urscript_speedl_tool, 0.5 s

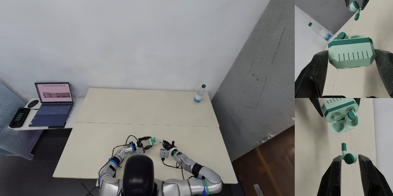R 126 898 361, -49 48 73, 6 -82 57, 19. L 39 925 383, 94 1 34, 21 76 -62, 54. Camera 1008, 1 76 65, 100 -2 0

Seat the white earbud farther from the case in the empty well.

speedl(in_tool([0.020, -0.008, 0.026, 0.04, 0.07, -0.22]), a=5) # right
rq_move(220) # right
speedl(in_tool([0.000, 0.000, 0.000, 0.00, 0.00, 0.00]), a=5) # left
rq_move(214) # left
